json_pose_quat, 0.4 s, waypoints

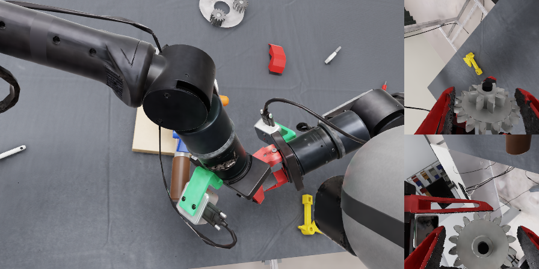R 218 11 256, -33 84 -43, -33 -53 -78, 61. L 215 17 257, -33 -53 -78, 61 51 -60, 52. Camera 153 198 700, 31 -25 -92, -10 -97 24
{"right": {"position": [0.218, 0.011, 0.256], "rotation": [0.480, -0.844, 0.065, 0.230], "gripper": 0.061}, "left": {"position": [0.215, 0.017, 0.257], "rotation": [0.050, -0.370, -0.868, 0.327], "gripper": 0.052}}

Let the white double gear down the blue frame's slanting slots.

{"right": {"position": [0.228, -0.015, 0.268], "rotation": [0.479, -0.845, 0.070, 0.229], "gripper": 0.062}, "left": {"gripper": 0.012}}
